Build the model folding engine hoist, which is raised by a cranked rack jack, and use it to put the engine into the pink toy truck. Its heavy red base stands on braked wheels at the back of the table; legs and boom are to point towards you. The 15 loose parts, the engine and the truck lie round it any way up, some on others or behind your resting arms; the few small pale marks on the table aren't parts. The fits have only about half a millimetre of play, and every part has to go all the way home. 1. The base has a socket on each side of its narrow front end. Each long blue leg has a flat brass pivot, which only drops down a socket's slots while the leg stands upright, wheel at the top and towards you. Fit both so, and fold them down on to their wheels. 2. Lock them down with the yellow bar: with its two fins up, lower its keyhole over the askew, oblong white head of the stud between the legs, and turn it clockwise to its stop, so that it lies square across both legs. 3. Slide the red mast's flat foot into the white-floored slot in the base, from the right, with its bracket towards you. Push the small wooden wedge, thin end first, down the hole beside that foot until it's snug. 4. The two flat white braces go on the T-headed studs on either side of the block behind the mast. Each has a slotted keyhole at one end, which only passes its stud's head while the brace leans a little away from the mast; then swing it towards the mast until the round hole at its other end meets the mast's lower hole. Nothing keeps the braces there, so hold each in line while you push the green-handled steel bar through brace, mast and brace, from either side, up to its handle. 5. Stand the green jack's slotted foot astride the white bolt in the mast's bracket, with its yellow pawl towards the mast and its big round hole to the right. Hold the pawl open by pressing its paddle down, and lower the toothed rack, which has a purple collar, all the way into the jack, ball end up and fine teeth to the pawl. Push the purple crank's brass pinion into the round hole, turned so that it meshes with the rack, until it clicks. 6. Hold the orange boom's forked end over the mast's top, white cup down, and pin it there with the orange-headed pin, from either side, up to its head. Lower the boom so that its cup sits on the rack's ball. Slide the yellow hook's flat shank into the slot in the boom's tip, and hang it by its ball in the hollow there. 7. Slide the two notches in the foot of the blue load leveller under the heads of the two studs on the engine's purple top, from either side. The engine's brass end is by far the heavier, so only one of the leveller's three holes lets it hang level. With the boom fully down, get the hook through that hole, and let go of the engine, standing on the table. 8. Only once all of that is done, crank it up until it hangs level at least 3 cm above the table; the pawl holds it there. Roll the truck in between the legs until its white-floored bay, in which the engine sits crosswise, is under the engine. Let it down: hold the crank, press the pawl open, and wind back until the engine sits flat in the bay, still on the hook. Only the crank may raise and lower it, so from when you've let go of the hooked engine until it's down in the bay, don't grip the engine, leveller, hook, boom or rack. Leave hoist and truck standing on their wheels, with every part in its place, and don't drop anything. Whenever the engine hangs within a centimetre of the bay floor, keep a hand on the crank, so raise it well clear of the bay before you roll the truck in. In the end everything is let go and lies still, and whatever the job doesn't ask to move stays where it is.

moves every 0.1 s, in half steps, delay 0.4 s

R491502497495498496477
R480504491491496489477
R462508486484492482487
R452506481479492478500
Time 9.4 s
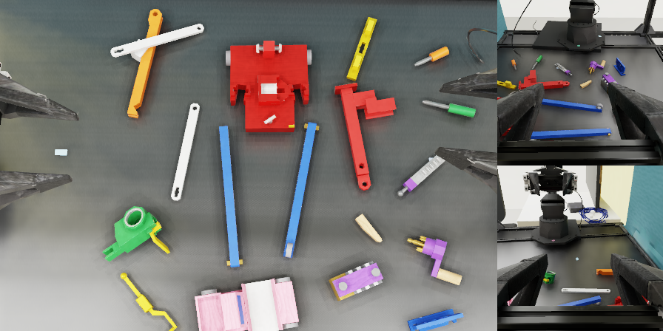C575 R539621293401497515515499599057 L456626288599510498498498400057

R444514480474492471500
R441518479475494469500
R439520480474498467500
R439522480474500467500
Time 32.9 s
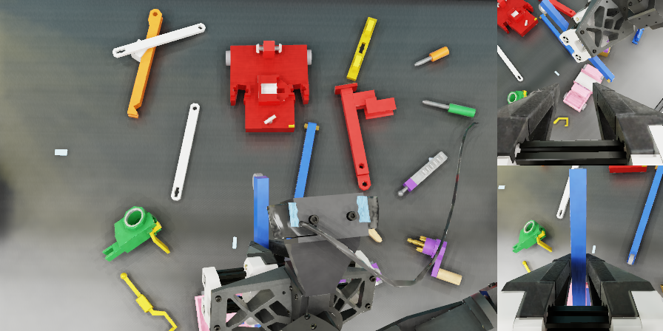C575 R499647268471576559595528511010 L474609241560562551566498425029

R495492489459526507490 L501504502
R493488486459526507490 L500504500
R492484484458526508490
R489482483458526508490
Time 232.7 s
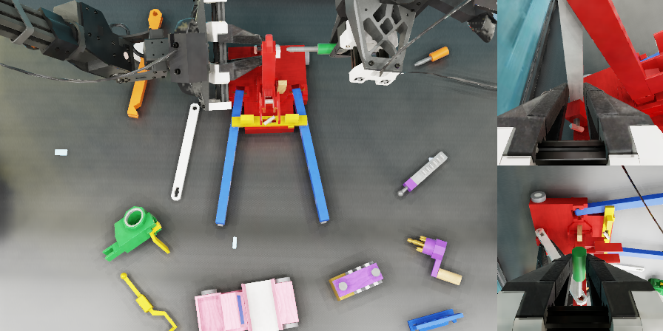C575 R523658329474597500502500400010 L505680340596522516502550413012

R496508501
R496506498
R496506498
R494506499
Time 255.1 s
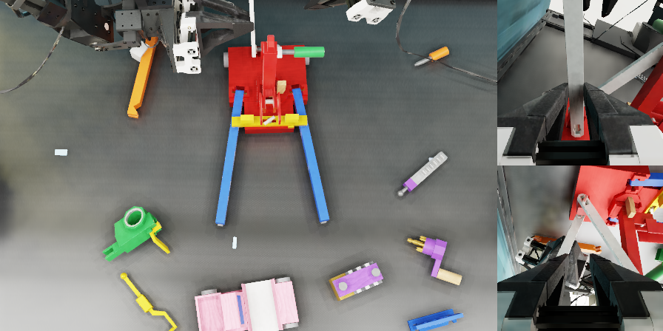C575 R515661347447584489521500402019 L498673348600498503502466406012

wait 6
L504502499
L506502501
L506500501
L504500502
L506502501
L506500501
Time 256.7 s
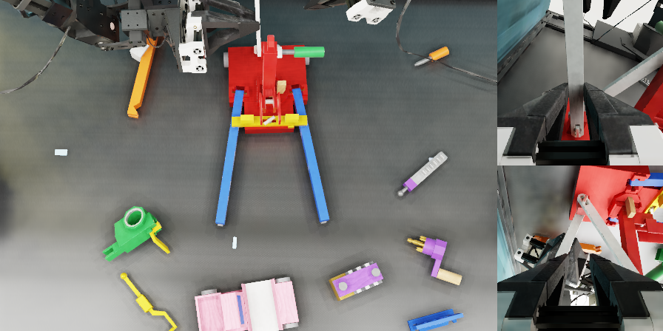C575 R515661347447584489521500402019 L499673348600498503502466406012

hold
L503502498
hold
hold
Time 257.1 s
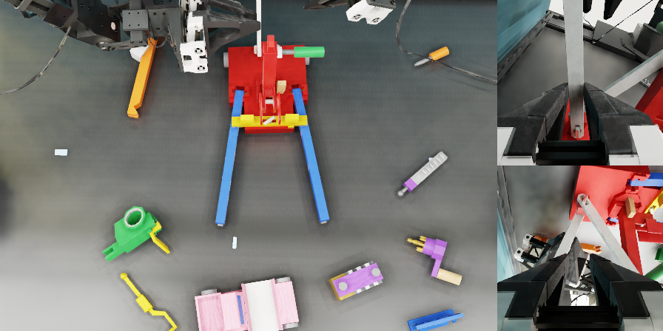C575 R515661347447584489521500402019 L500673348600498503502465406012

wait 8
L498500497504498495490
L497498495511496491490
L497496488523498492490
L497494485533498495490
L494496480538498496490
L491498479541498497490
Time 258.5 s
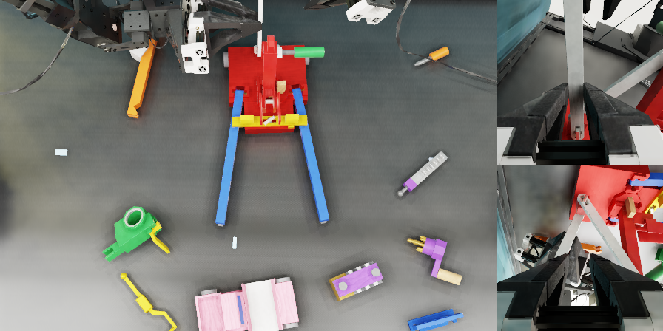C575 R515661347447584489521500402019 L500673348600496503502468405012

L491498479541498497490
L491500482537498498490
L491500487525498498490
L491500487522498497490
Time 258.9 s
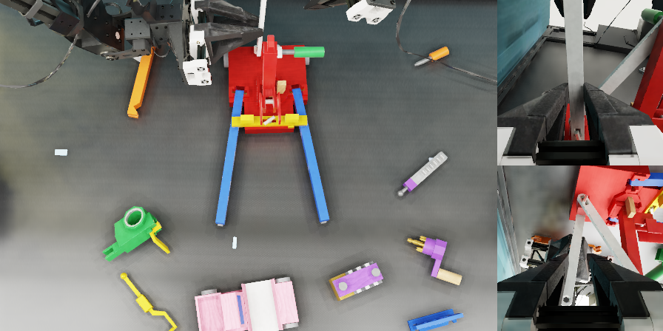C575 R515661347447584489521500402019 L500672345600492502501489401012

L490502485525498498490
L492502488521500499490
L492500491514500500490
L493500493512500500490
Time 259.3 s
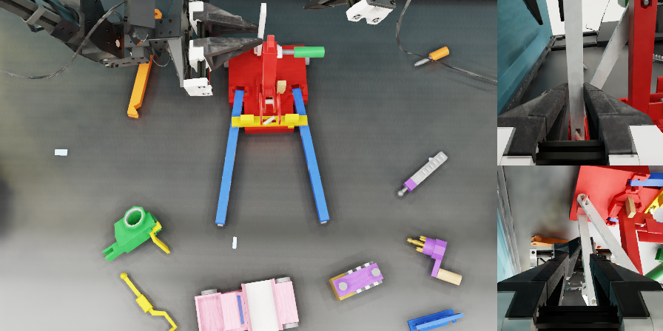C575 R515661347447584489521500402019 L500672342599490500502513401012

L492498495507500500490
L492502495
L492500498
L492498498
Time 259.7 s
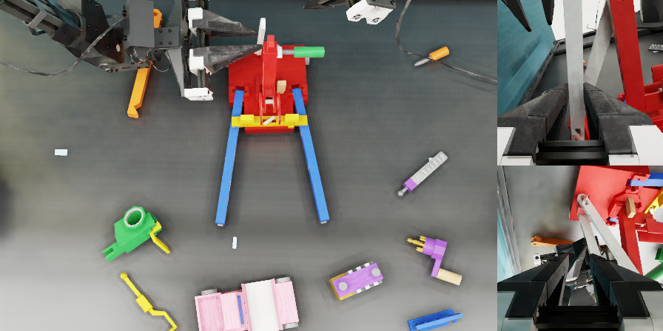C575 R515661347447584489521500402019 L500673340599489499502526404012

L493498500
L492498498
L493500500
L496498501
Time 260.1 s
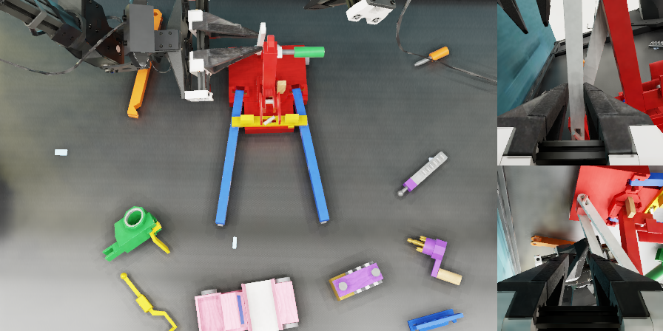C575 R515661347447584489521500402019 L500673339599489499502529404012

L497498502
L497496502
L497498502
hold
hold
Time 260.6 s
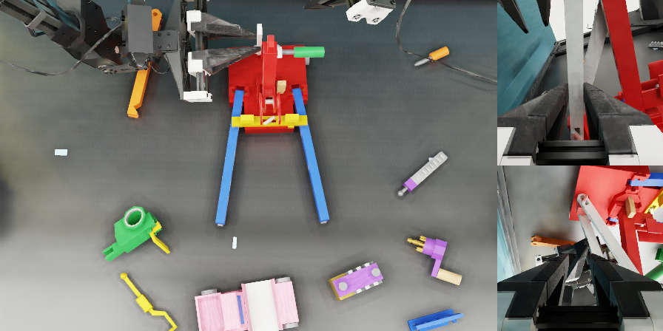C575 R515661347447584489521500402019 L500673339599489499502529404012

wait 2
L497498499503500498490
L494496499507500496490
L497498495514500496490
L501500490517500496490
L502502489519500497490
L503502491522500497490
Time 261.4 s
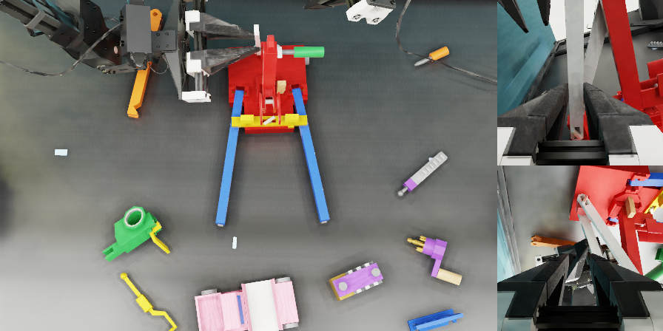C575 R515661347447584489521500402019 L499673339599489499502529404012

L503502491519500497490
L503502491517502496490
L507500493513498501490
L510500493512496504490
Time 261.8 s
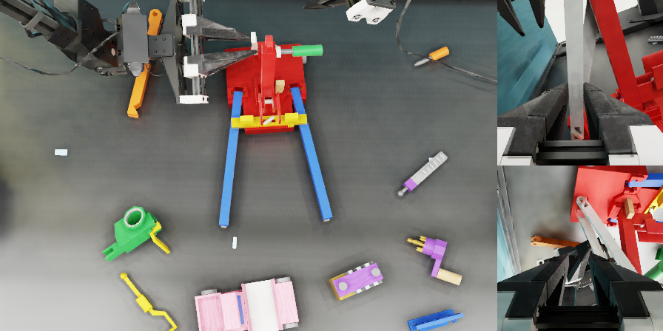C575 R515661347447584489521500402019 L498673338599489498502537407012

L511500495508496505490
L512498497
L511498498
L509496496
